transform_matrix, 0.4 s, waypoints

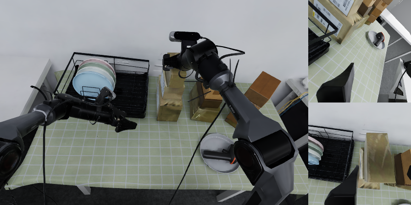R 504 -198 328, 68 -2 -73, -3 -100 0, 91. L 360 -3 189, 2 -87 -49, -78 -31 54, 100. Camera 0 4 765, 60 -16 -79, -12 -99 11
right matrix: 0.732 -0.027 0.681 0.504 -0.017 -1.000 -0.022 -0.198 0.681 0.005 -0.732 0.328; gripper: 0.091
left matrix: 0.622 -0.783 0.018 0.360 -0.370 -0.314 -0.874 -0.003 0.690 0.537 -0.485 0.189; gripper: 0.100

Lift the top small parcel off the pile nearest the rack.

right matrix: 0.830 -0.049 0.555 0.542 -0.036 -0.999 -0.035 -0.203 0.556 0.009 -0.831 0.264
